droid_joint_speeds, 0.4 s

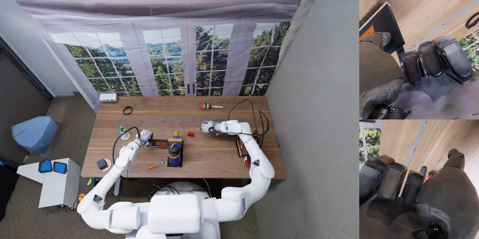R joints -17 -55 -37 -88 -95 55 -11, 604 -250 128, 51 -24 -83, -43 -90 1, 54, tips -52 -136 228, -47 -202 228, -17 -149 123, 4 -150 118, 19 -160 112. L joints 52 57 23 -120 41 12 -28, 539 165 125, 12 -5 -99, 99 -2 12, 6, tips -62 152 218, -64 168 221, -35 144 125, -13 145 122, 3 153 113. Camera -113 -18 1442, 53 -2 -85, -7 -100 -2

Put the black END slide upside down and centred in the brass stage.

[0.00, 0.00, 0.00, 0.00, 0.00, 0.00, 0.00, 0.41, 0.000, 0.000, 0.000, 0.000, 0.000, 0.000, 0.000, 0.000, 0.000, 0.000, 0.000, 0.000, 0.000, 0.000, 0.000, -0.19, -0.30, 0.33, -0.11, 0.35, 0.27, -0.23, 1.00, 0.000, 0.000, 0.000, 0.000, 0.000, 0.000, 0.000, 0.000, 0.000, 0.000, 0.000, 0.000, 0.000, 0.000, 0.000]
